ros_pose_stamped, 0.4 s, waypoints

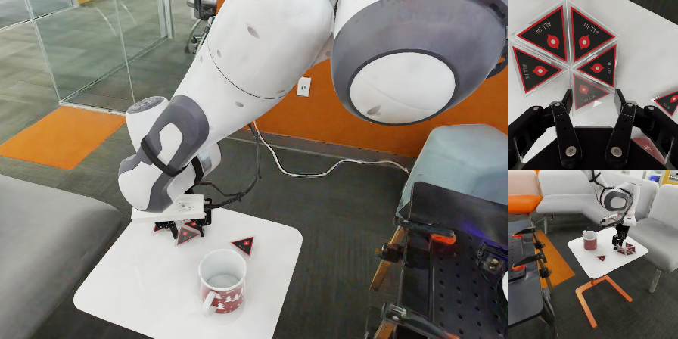R 638 -25 17, -13 -7 -99, -90 -41 15, 61. Camera 312 412 632, 29 -73 -61, -91 -40 5
pose: {position: {x: 0.6378, y: -0.0253, z: 0.0166}, orientation: {x: 0.840, y: -0.538, z: -0.039, w: 0.065}}
gripper: {position: 0.0609}

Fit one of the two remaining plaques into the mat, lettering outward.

pose: {position: {x: 0.6386, y: -0.0251, z: 0.0164}, orientation: {x: 0.838, y: -0.540, z: -0.037, w: 0.063}}
gripper: {position: 0.0277}
